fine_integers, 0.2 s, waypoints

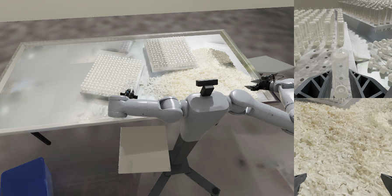R 255 -508 202, 71 38 -59, 48 -88 1, 82. L 404 399 87, 91 -29 -28, -32 -95 -4, 18. Camera -447 395 1103, 59 -9 -80, -13 -99 1
25479,-50804,20239,-25390,-6552,-12931,8212,40406,39936,8651,23583,-4225,17754,1783

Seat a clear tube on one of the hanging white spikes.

25478,-50804,20239,-25391,-6552,-12931,8212,40420,39936,8445,23577,-4212,17783,444
